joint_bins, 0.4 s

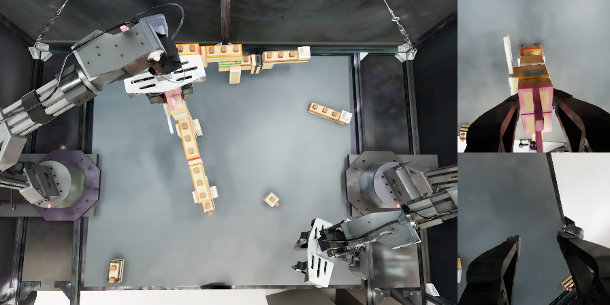R joints 25 -14 46 24 37 -149, -188 -188 118, -42 26 -87, -82 30 48, 41. L joints 27 10 -19 3 100 -75, 188 109 255, -1 1 -100, 25 -97 -1, 31. Camera 0 0 850, 11 -2 -99, 0 -100 2

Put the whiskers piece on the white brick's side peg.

128 128 128 128 128 128 193 129 128 129 127 128 129 0
